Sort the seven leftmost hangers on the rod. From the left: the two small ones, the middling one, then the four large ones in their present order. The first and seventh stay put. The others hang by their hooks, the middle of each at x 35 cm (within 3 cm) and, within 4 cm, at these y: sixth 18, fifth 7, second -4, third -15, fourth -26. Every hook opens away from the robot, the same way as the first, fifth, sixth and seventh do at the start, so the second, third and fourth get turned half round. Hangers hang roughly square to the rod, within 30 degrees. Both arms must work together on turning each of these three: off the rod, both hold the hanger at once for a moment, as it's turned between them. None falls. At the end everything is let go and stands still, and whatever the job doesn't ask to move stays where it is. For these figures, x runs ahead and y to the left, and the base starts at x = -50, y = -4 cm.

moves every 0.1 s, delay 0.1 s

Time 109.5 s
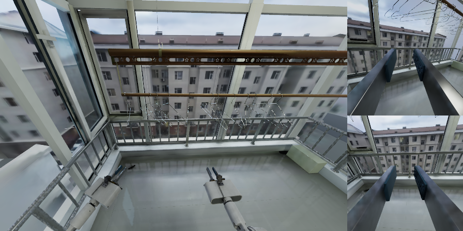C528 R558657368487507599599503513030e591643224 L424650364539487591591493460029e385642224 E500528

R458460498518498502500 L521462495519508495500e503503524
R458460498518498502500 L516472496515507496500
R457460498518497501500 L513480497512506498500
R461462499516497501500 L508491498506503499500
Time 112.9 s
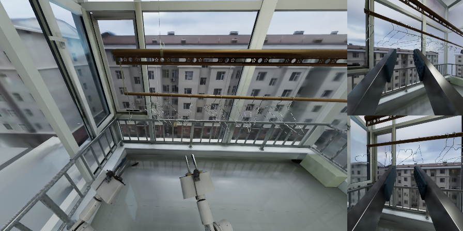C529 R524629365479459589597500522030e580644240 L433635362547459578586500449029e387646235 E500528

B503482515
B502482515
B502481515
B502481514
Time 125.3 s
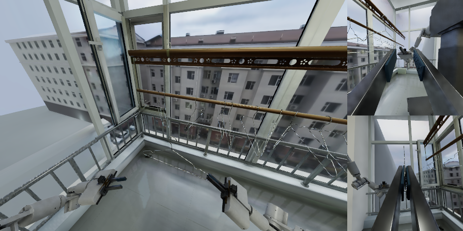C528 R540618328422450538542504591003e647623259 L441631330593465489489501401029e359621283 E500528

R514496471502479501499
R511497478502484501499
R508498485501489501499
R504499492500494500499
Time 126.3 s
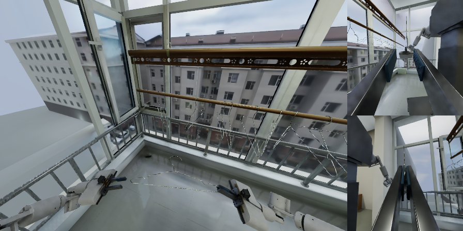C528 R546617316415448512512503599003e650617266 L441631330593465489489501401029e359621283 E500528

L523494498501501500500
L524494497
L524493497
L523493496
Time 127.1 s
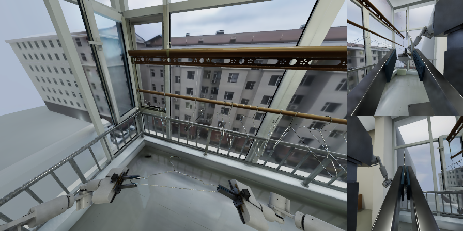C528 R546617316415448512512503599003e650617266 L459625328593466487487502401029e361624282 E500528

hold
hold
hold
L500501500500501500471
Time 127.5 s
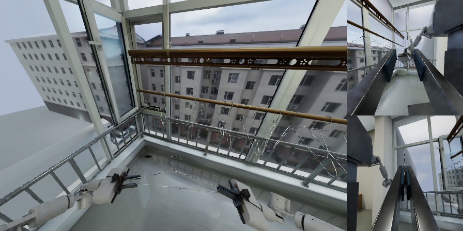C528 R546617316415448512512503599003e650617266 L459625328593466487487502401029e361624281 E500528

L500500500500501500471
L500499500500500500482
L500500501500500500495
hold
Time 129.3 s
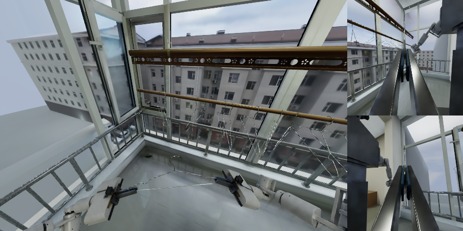C528 R546617325414449494492503600003e640617281 L459626319594465506507502400003e353628259 E500528

hold
hold
hold
R500500500501500500526
R500500500500500500527
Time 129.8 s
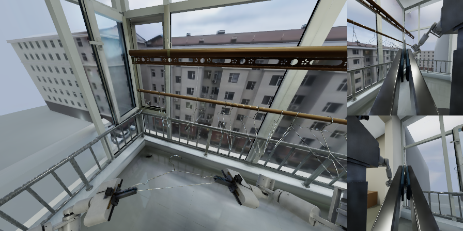C528 R546617326414449494491503600006e639617282 L459626319594465507507501400003e353629258 E500528

R500500500500500500518
R500500500500500500505
hold
hold
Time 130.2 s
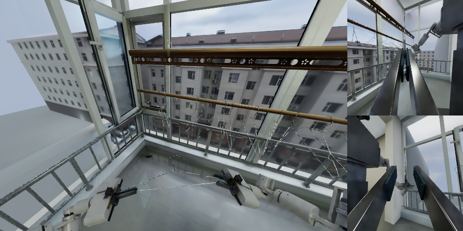C528 R546617326414449494491503600029e638617282 L459626319594465507507501400003e353629258 E500528

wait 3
R511507501
R522514502
R529518503500504499500
R533521504500507499500
R524516505500515498500
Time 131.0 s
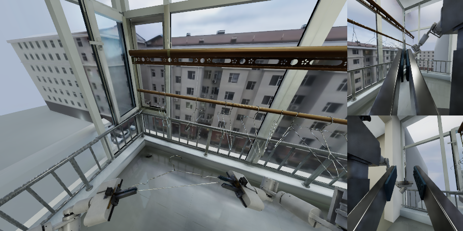C528 R555623326414449497494503600029e639618280 L459626319594465507507501400003e353629258 E500528

R512509506500521498500
R510508506498523498500 L510498507500495500498
R509508506498523497500 L519495513500490500498
R509508506499523497500 L530493518500485500498
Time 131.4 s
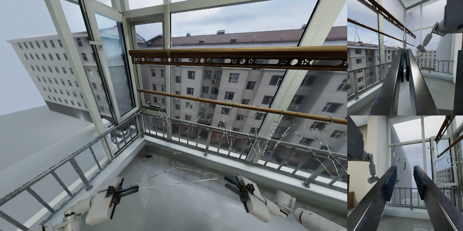C528 R561627329416451523525502597029e648618267 L462625321593466511512501401003e355630256 E500528

R509507506499523498500 L538492523500481500498
R509507506498522498500 L541493527499479500498
R508507505498523498500 L544491527499478499498
R508507505499522498500 L545489528500478499498
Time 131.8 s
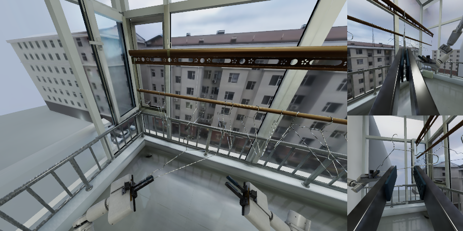C528 R565630332427455552558501582029e654619252 L478622331586466537540502408003e371639245 E500528

R508507505499520499500 L546487530499478499498
R506506503498515499500 L544486532499480500498
R504504502499510499500 L543485534499483500498
R502503501499505500500 L541482535499486499498
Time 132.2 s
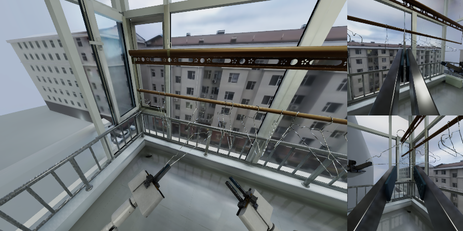C528 R568632334442457570577499564029e652622242 L498617344571466562567501425003e405645235 E500528

Re497503494 L540478536500487498498
L537477537500490499498
L536476538499493499498
L539476539498496498498e504494564
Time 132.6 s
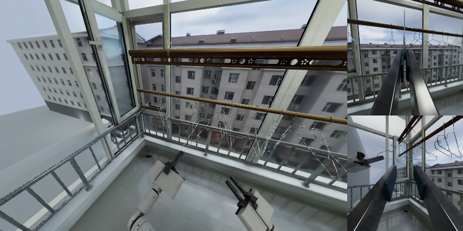C528 R569632334445458572579500561029e651623240 L512609359558466574579503439003e430640240 E500528

L547472542498498499498e501488580
L546474538e500485579
L542477535e500482574
L531485523498501502498e500485552
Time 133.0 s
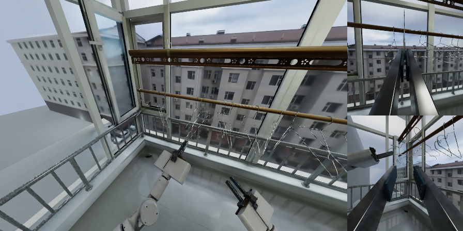C528 R569632334445458572579500561029e651623240 L521601370554464576582501442003e430638257 E500528

L516492511e500492526
L503498502
hold
hold
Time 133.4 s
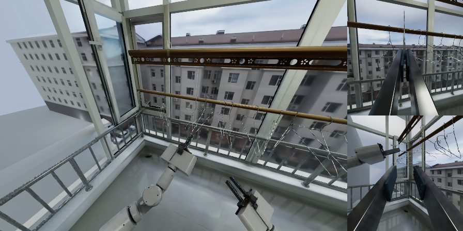C528 R569632334445458572579500561029e651623240 L527597375555465576581501441003e430634270 E500528

hold
L506503509
L513506518
L514506521501501501498
L514508519e500480536
L511509515e502482528
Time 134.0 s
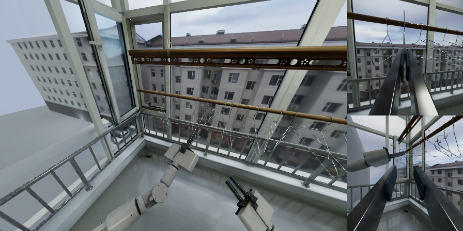C528 R569632334445458572579500561029e651623240 L532602381556466575580501440003e431630279 E500528

L507509511
L506511509
L506511508
L505509506
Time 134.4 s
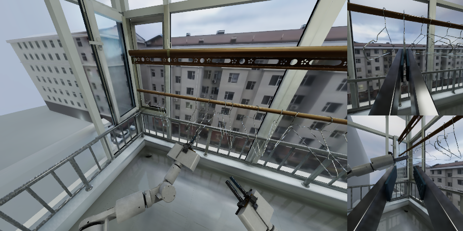C528 R569632334445458572579500561029e651623240 L535607386557466575580501440003e432623288 E500528

L503509504
L501506502
hold
hold
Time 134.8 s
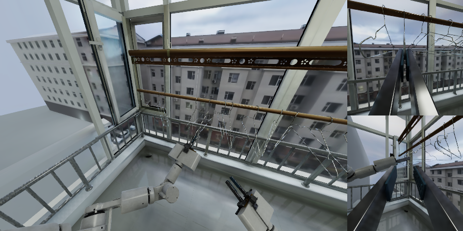C528 R569632334445458572579500561029e651623240 L536608388556465575580502441003e434618294 E500528

hold
R500500500500500500487 L500500500500500500526
R500500500500500500487 L500500500500500500526
R500500500500500500493 L500500500500500500518
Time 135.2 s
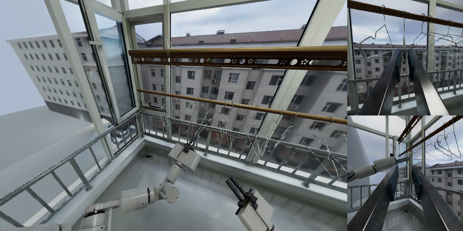C528 R569632334445458572579500561020e651623240 L536609388556465575580502440017e434618294 E500528

hold
hold
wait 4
R490497507500502499500 L492505490
R480494514500504499500 L485510480
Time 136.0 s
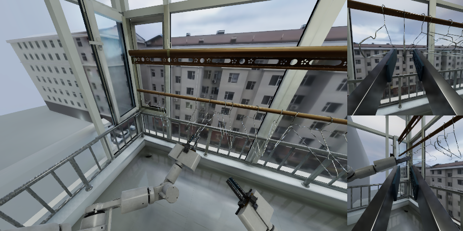C528 R568632335445458572580499561016e650624240 L536609387556465575580502440028e432619293 E500528

R469491521499506500500 L477514474
R460489527499507500500 L471517470e471537462
R455487531498508500500 L459518477500500499500e466536458
R453486532498509500500 L448517485
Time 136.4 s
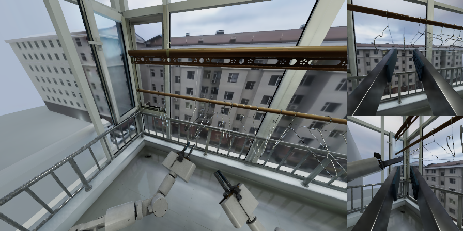C528 R553629344451460578585499553016e638631241 L525615376557465575580501440028e420631283 E500528

R452486532499508501500 L443516490501498500500
R452487532499508501500 L441516493e458516471
R452486532498509500500 L440513494501498499500e460514469
R452485532498508500500 L439515493
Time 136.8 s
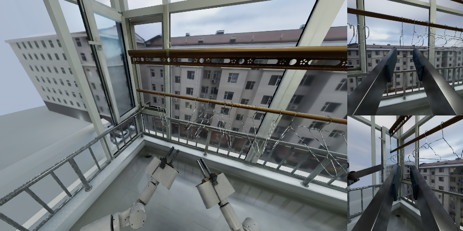C528 R533623358462461584591499541016e613641245 L501620372555463575581501442028e402639272 E500528

R453486531498508501500 L441514493501499500500
R453485531499509501500e423495512 L441514493501498500500e459500479
R452484532499509500500 L439514493e462499476
R453484532499508500500 L441514493501499500500
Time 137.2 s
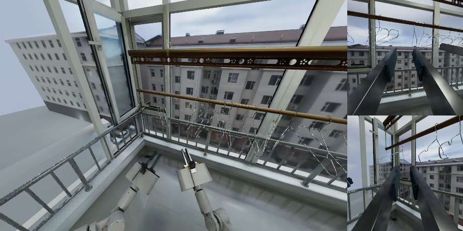C528 R513618372473464589596499529016e583641251 L475626369552462576583500444028e383640264 E500528

R460484534498506501500 L441514493501498499500
R467482536499505500500 L440513493
R480485531 L443512494501499500500
R490490524 L448511495e476491487
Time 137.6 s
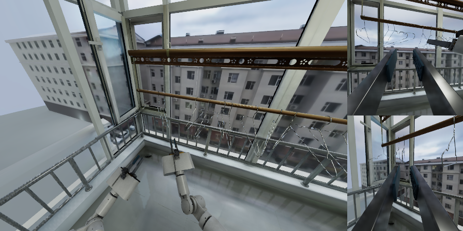C528 R497612387481466592598499520016e560631262 L449630367550460577584499445028e366636259 E500528

R496492513 L459509495501499500500e485495487
R499498503 L471507496
Re505500506 L485503498
Re504500506 L497500500
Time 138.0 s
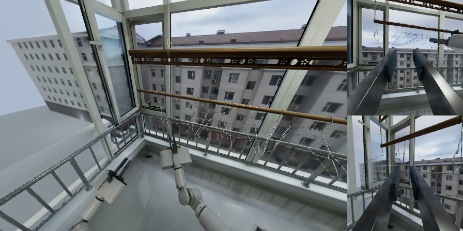C528 R496610392481466592598499519016e557628268 L433634365549459577584500446028e359633256 E500528

hold
hold
hold
hold
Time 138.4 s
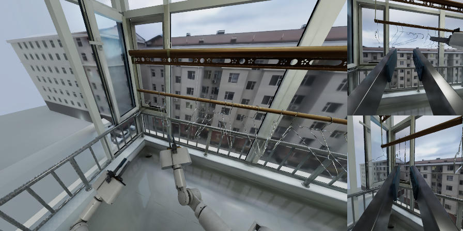C528 R496609392481465592598499519016e558627269 L433634365549459577584500446028e358633255 E500528

R498497510
R497494519500500502500
R497492523
R496491524
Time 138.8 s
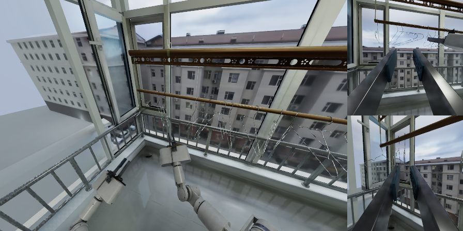C528 R495609397482466592598500520016e557624274 L433634365549459577584500446028e358633255 E500528

R496490525
R495489524
R496489521
R496490519e494467529
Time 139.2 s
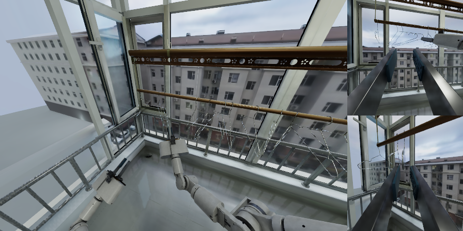C528 R494606407482466592598500520016e554615285 L433634365549459577584500446028e358633255 E500528

R498494511e497478519
R500495504
hold
hold
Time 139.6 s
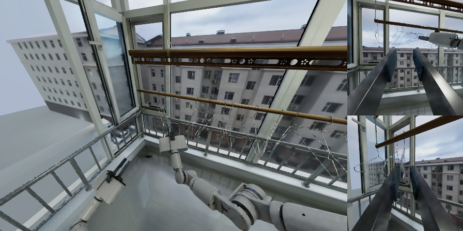C528 R493603411482465592598500519016e553608292 L433634365549459577584500446028e358633255 E500528

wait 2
R500500500500500500484
R500500500500500500484
R500500500500500500494
hold
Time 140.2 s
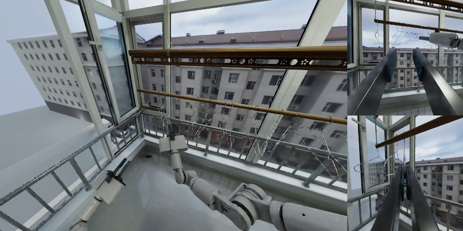C528 R493603411482465592598500519003e553608292 L433634365549459577584500446028e358633255 E500528

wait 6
R499495502
R499490504
R499488507
R498487509
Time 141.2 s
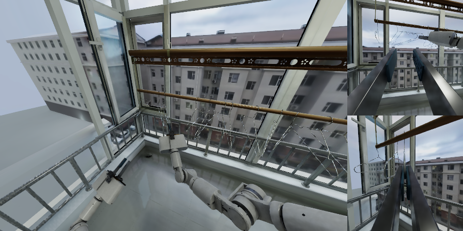C528 R493601412482465592598500520003e553607292 L433634365549459577584500446028e358633255 E500528

R498486511
R497486511499500500499
R497487512495500499499
R497489513492500499499
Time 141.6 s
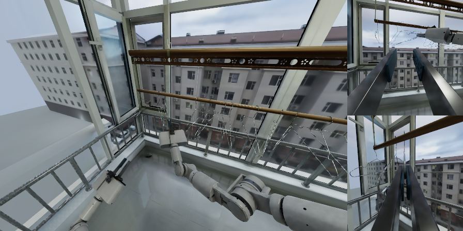C528 R492596417481468593598500520003e553604295 L433634365549459577584500446028e358633255 E500528

R499499505489500499499
R501510498486500498499
R504525486487500499499
R504533475489499500499
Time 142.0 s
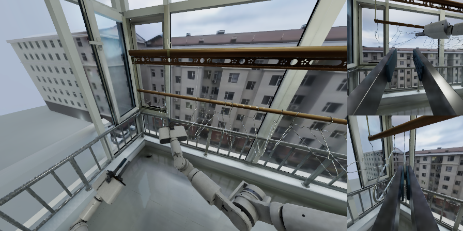C528 R493596418482484597598499518003e553611289 L433634365549459577584500446028e358633255 E500528

R508529460495500500499
R511524446
R513525444502499500499e525538456
R515526443503498501499e535535462
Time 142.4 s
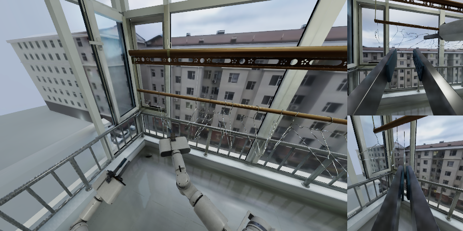C528 R495606400481489598598500520003e556625271 L433634365549459577584500446028e358633255 E500528

R516526445503498501499
R518529446503497501499
R518529446504496501499
R519529447504496500499
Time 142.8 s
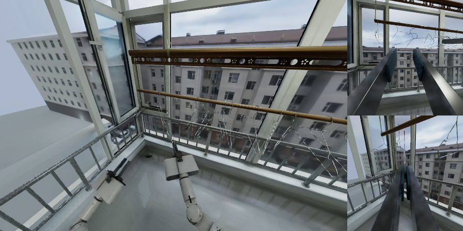C528 R502617376477484596597502523003e573637256 L433634365549459577584500446028e358633255 E500528

R521527447504496500499
R522525447504497500499
R526522447504497500499
R530519449504497500499
